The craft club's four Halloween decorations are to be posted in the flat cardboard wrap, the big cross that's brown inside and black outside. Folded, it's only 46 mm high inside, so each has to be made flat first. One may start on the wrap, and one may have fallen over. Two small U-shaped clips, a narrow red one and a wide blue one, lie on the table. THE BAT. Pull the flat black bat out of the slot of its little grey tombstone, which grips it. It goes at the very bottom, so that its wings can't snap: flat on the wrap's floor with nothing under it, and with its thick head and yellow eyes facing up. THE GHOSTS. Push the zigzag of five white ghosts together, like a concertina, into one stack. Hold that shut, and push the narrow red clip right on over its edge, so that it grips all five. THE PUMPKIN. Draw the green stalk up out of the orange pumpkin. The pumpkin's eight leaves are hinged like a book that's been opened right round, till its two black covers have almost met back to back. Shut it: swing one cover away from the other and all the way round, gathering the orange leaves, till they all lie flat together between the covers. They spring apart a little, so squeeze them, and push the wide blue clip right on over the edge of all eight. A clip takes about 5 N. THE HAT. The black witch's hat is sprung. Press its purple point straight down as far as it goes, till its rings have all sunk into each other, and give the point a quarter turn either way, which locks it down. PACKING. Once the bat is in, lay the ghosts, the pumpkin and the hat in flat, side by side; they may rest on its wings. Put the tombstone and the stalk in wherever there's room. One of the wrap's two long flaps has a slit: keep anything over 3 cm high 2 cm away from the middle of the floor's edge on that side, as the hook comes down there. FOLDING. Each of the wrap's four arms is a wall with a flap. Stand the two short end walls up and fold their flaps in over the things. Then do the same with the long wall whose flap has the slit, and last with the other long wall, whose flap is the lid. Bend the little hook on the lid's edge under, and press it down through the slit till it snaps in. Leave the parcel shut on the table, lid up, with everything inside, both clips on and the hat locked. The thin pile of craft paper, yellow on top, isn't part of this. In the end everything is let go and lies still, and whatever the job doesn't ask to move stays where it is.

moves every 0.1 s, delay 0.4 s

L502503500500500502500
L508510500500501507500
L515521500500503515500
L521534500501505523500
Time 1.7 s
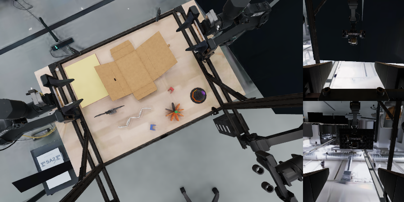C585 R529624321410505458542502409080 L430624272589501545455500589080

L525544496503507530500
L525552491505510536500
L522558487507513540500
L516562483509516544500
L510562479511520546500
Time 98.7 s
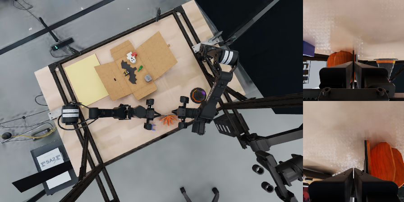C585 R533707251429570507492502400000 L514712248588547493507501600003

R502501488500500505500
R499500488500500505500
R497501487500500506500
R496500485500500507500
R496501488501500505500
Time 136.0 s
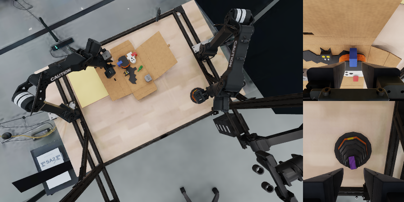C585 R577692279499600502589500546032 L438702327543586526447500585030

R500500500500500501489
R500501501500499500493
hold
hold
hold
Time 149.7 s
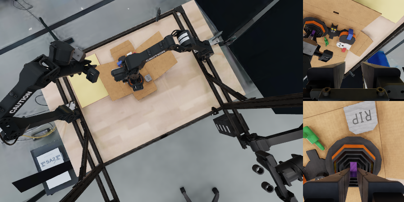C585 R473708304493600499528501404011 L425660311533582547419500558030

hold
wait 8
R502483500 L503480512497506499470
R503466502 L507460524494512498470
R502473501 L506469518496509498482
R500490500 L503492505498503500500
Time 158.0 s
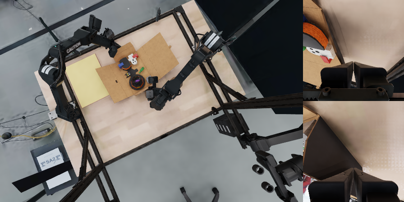C585 R489708285433572520506531405000 L448707357569571510458529586000

R494501512 L507502489
R493502513 L508502488
R496502508 L504502492
R498501505 L501502496
R500493502 L500493499
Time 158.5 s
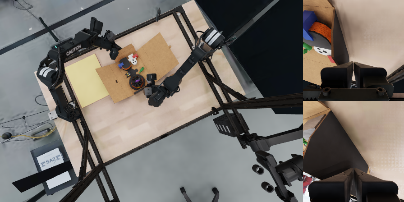C585 R486707289433572519506530405000 L451707352569571510458529586000

R500486501 L500485499
R499486501 L501486499
R499492501 L501493499
R498496505 L503496496
R496496507 L504497493
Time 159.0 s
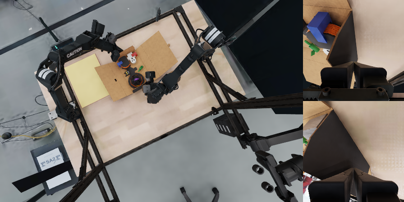C585 R485705291434572519506531405000 L452705350569572510458529586000

R497498507 L504497493
R496499507 L504498494
R496499507 L505499492
R496499507 L505500493
R497501507 L505502493
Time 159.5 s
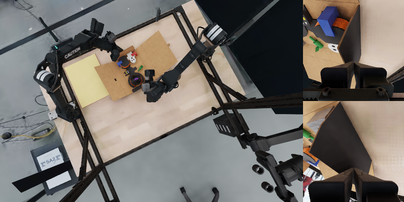C585 R484702293434572519507530405000 L452702349569572511457528586000

R497503506 L504503494
R498503505 L503504495
R498504505 L503504495
R499504505 L503503495
R500503503 L502502496
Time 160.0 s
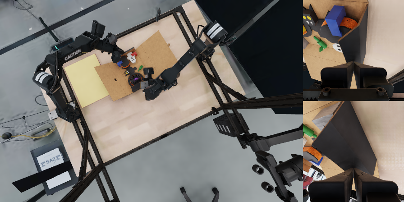C585 R482702296433572519506530405000 L454702346569571510458528586000

R500504502 L501503497
R499505502 L501505498
R499506502 L501506498
R500506502 L502507497
R500506503 L501507497
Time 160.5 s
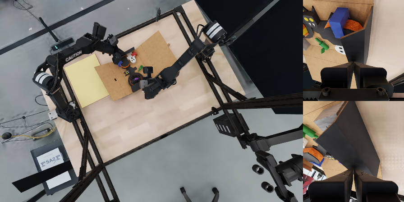C585 R482703297433572519506530405000 L455703345569571510458529586000

R500507503 L501506497
R500507503 L501506498
R501505502 L501505498
R501503501 L500504498
R501503501 L500504498
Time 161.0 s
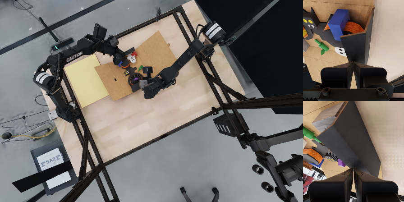C585 R481705298433571519505530405000 L456704344570571511458528586000

R502503501 L500504498
R501503501 L500504498
R501502500 L500504498
L500503498
L500503498
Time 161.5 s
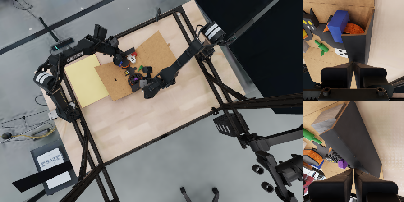C585 R481705298433571519505530405000 L456705344570571511458528586000

L500503498
L500503498
L500503498
L500502498
L500502499
L500503499
R504481501 L495484499
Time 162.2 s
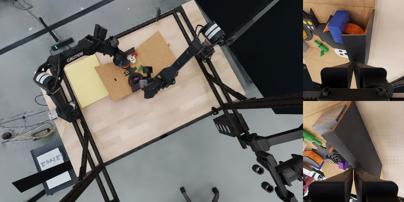C585 R481706298433572519505530405000 L456705344570571511458528586000

R509462503500499499500 L491468498
R507466503500498499500 L494473500
R502481503499498500500 L499488502
R501490504499498499500 L501497500
R500490504 L500497501
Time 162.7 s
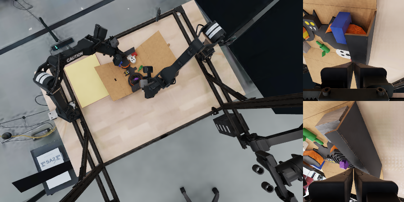C585 R483700299435573520507532405000 L454701343569572509457530585000

R499490503498499500500 L500497501
R500491503 L500497501
R500492502499499499500
R500492502
R499492502499499500500
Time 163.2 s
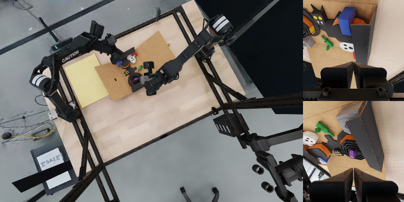C585 R484695301436575517510530405000 L454698343569572509458530586000

R499493502
R500493502499499500500
R500493502
R500493502499499500500
R499493502
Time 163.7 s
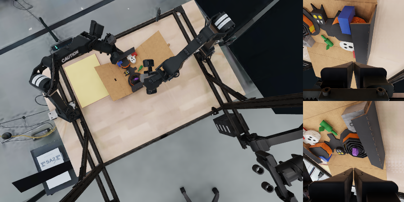C585 R484692302437576515512529405000 L454698343569572509458529586000

R499492501499499500500
R499493502
R500493502
R500493502499499500500
R499495500
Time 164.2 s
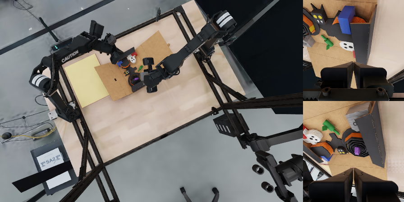C585 R485691304438577514514528405000 L454698343569572510458529586000

R499496500
R499496499
R499497499
R499497499
R498496500
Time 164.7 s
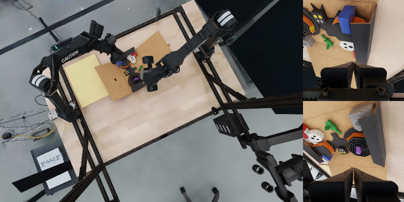C585 R485689304439578513516527405000 L454698343569572510458529586000

R499497500
hold
hold
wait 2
R499504501499499499500
R499514506498496497500
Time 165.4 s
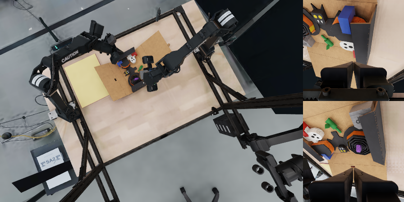C585 R485689304439578512515527405000 L454698343569572510458529586000

R498526513496493494500
R500535517493489492500
R502538520491486492500
R505537520490484494500
R508531519490485497500
R510525517491486499500
R509517512492489501500
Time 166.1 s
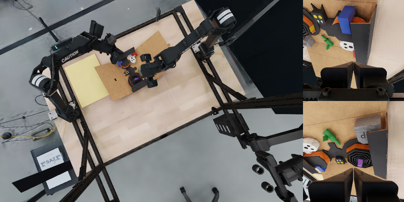C585 R485699310445584500527518405000 L454698343569572510458529586000

R506509507495493501500
R503503503498497501500
hold
hold
hold
